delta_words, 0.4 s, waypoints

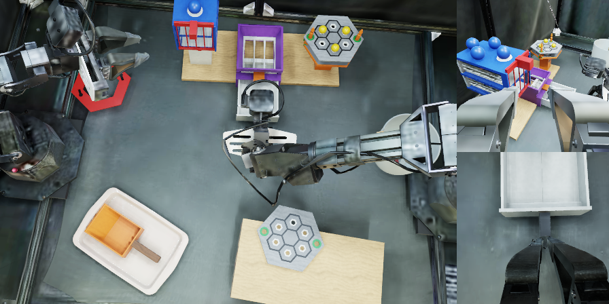R 79 890 318, 3 82 57, 100 -1 -4, 1. L -151 646 393, 87 27 40, 42 0 -91, 29. Camera 916, 1 96 30, 100 -1 0

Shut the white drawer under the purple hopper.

R right 2 up 3 away 57 tipaway 0 close 1 L right 1 up 1 tipaway 0 open 1
